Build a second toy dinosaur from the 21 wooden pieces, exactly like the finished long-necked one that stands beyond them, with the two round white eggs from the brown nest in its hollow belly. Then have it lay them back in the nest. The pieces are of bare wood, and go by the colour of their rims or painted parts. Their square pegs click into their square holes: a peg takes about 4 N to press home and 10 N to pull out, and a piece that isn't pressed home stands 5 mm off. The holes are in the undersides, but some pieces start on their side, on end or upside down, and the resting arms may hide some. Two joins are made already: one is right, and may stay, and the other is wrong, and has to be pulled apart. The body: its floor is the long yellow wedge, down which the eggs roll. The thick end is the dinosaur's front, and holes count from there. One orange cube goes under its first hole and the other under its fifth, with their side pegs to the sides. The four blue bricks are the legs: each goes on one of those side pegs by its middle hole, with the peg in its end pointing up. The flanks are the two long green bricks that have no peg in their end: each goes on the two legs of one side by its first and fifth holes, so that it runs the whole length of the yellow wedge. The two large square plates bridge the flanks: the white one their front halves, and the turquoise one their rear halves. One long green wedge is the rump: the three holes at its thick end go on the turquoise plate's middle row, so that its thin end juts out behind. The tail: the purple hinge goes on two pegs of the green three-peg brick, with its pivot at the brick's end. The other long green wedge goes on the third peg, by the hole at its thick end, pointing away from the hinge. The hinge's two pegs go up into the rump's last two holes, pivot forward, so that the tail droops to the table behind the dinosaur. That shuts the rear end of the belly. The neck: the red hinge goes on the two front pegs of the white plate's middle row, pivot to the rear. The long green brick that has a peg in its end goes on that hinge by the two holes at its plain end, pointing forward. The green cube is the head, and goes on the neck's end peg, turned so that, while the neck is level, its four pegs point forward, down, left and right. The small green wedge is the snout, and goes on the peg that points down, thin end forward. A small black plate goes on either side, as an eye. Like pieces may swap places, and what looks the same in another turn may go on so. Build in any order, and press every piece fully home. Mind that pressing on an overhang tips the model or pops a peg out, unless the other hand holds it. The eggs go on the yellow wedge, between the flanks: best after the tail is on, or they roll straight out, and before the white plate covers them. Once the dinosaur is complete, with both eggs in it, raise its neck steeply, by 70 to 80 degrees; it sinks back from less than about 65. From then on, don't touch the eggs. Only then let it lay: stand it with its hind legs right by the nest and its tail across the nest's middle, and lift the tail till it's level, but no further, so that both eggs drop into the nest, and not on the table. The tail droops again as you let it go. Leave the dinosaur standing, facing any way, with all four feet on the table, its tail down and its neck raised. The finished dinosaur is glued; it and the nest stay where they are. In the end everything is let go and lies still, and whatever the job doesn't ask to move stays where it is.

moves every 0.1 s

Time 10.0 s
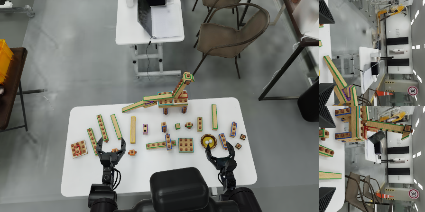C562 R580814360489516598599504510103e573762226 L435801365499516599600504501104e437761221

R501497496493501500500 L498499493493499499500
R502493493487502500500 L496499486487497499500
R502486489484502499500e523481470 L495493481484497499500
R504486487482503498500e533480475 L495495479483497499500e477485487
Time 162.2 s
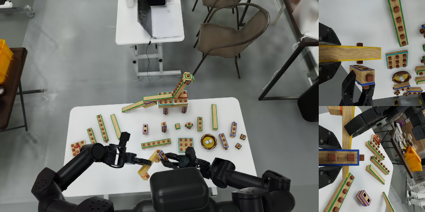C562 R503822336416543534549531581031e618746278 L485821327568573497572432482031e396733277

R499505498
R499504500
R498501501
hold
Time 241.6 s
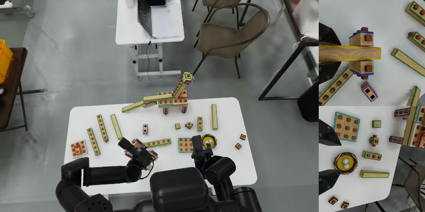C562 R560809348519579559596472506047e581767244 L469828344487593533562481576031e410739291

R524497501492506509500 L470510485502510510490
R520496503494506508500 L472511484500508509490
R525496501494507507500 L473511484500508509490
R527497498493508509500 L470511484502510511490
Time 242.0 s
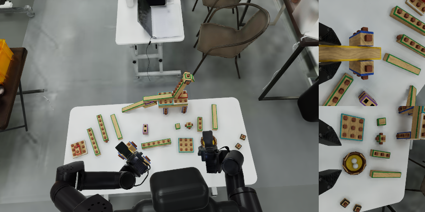C562 R566809346512587548599486501047e584767250 L459831339480590539574488566031e405737288

R523498498495507507500 L472511483501508510490
R524498495495507507500e523494502 L472514483500507509490
R520498490495507509500e531490497 L472515485501508509490
R525500489495507506500 L472516484500507509490
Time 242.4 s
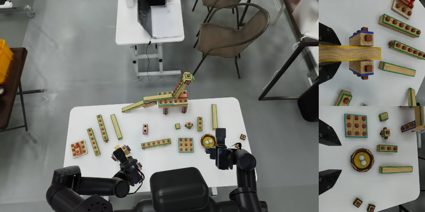C562 R573808344506591541600496493047e592765252 L450835335474586544581495558031e402736285

R519500488496506506500 L482516487499504506490
R516499489497506506500e528487488 L491513492499502503490
R515499490498505505500e531484486 L495512494
R512499490498503503500 L497510495
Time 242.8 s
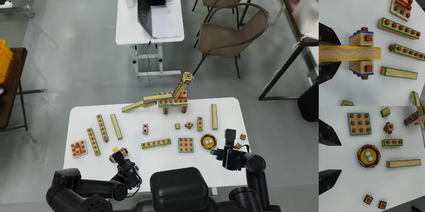C562 R579808339501593536599505485047e603760247 L446840333472585545584499555031e402737284

R509499492498503503500 L497509495
R507499495499503503500e520487492 L497508495499501501490
R506499498e524484494 L497506495
R504499498 L498507495
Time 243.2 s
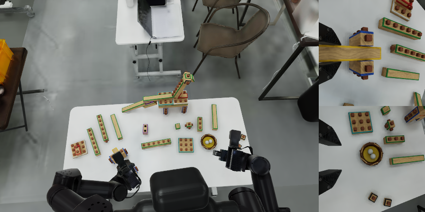C562 R582808337499594534598508481047e609756245 L445841333472585545584500554031e402738284

L499508496
Re512492500 L499509495
R499499501e514490500 L498507495
L499504496
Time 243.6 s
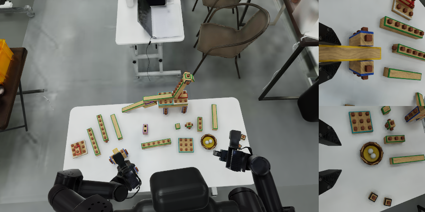C562 R582808337499594534598508481047e613753244 L445844332472585545585500553031e403739284

L499502496
R499498502 L499502496
R499498502 L498502497
R499499501 L498502497
R499499501 L498502497
R499499501 L499502497
R499499502 L499502496
R499499502 L499501497
R499499501 L499501497
R500499501 L499501498
R500499502 L499501498
L499501498
L499501497
L499501497
L499501498
L499501498
L499501498
L499501498
L499501498
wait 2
L499500499500499500517
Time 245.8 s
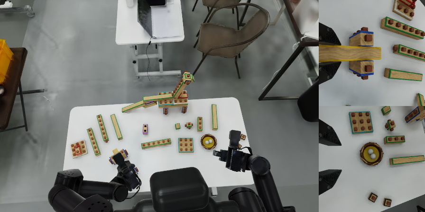C562 R582808337499594534598508482047e613752244 L445844332471585545584500554032e403739284

L499500499500499500517
L500500499500500500515
L501500500500500500507
hold
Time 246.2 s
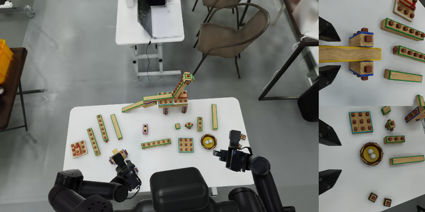C562 R582808337499594534598508482047e613752244 L445844332471585544584500554047e403739283

hold
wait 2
L506483491
L512466481
L502457489501502500510
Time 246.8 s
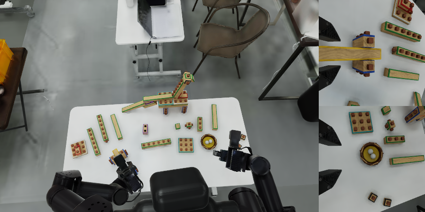C562 R582808337499594534598508482047e613752244 L447836327471585545584500554048e401737283

L488456502502503501510
L474468516503502502508
L471483522504502501500
L468490523504502502500e483481485
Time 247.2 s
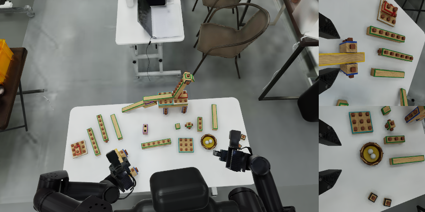C562 R582808337499594534598508482047e613752244 L439825333472582549586499550057e393727279

L478494514
L477496515502500501500
L474498518502502501500
L466496524504502503500
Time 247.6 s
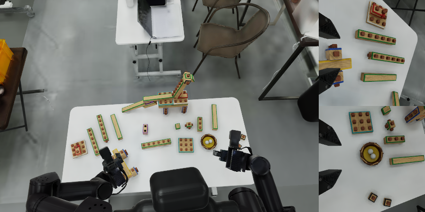C562 R582808337499594534598508482047e613752244 L429824339472580552588500548057e389722275

L477496518503501502500
L478499516502501501500
L475501521503502501500
L466501524504501503500
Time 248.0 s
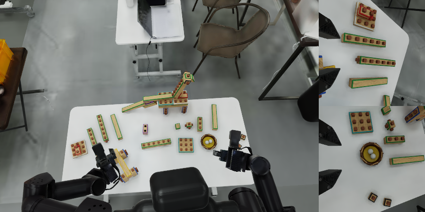C562 R582808337499594534598508482047e613752244 L419824346471578556589499546057e387719273

L477500516503501502500
L479506515502501501500
L477512518502502501500
L472515521503502502500
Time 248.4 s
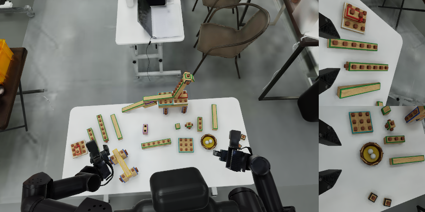C562 R582808337499594534598508482047e613752244 L410828353471575560590499544057e387719273

L482510513
L485516509501501501500
L485523513502502501500
L481527513e510519504
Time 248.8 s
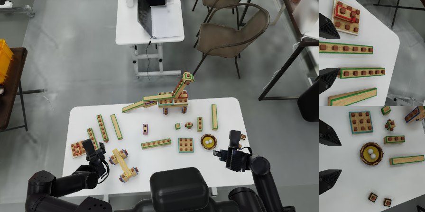C562 R582808337499594534598508482047e613752244 L403833358472573562591499542057e389722276

L487520508e507515501
L491518503500500501500
L494518503
L495517503501501500500
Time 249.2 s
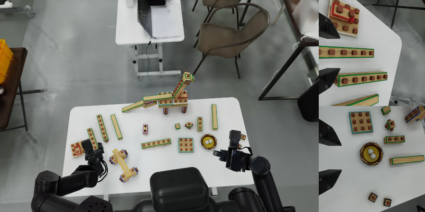C562 R582808337499594534598508482047e613752244 L399842361471572563591500541057e393728277

L496513503
L496512502
L498509503
L498507502
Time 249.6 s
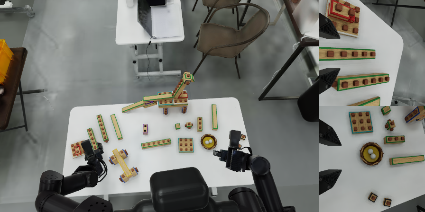C562 R582808337499594534598508482047e613752244 L397846362471572564591500541057e395731278

L498507502
L498507502
L498507502501501501500
L499505501
